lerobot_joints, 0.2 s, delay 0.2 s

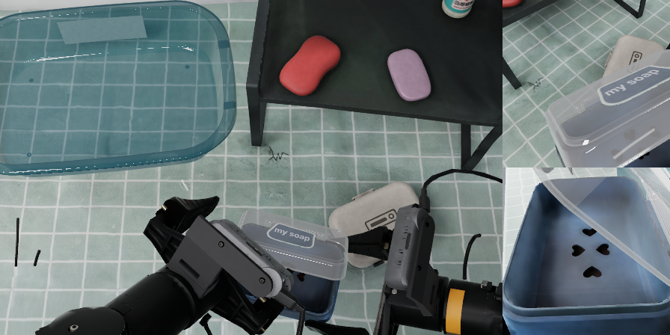R joints 8 63 -9 -84 -57 42, 153 -83 152, 27 88 -39, 95 -30 -1, 88. L joints -70 68 -43 48 28 -60, 185 7 227, 58 -54 -61, -70 -71 -4, 99. Camera -5 9 890, 38 -1 -93, -4 -100 0
{"right_j1.pos": 7.6, "right_j2.pos": 63.3, "right_j3.pos": -8.5, "right_j4.pos": -84.1, "right_j5.pos": -56.7, "right_j6.pos": 42.2, "right_grip.pos": 88, "left_j1.pos": -70.2, "left_j2.pos": 67.8, "left_j3.pos": -43.2, "left_j4.pos": 48.1, "left_j5.pos": 28.5, "left_j6.pos": -60.1, "left_grip.pos": 99}

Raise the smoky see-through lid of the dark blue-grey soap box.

{"right_j1.pos": 7.6, "right_j2.pos": 63.3, "right_j3.pos": -8.5, "right_j4.pos": -84.1, "right_j5.pos": -56.7, "right_j6.pos": 42.2, "right_grip.pos": 47, "left_j1.pos": -58.2, "left_j2.pos": 74.1, "left_j3.pos": -52.5, "left_j4.pos": 30.1, "left_j5.pos": 22.1, "left_j6.pos": -36.9, "left_grip.pos": 100}
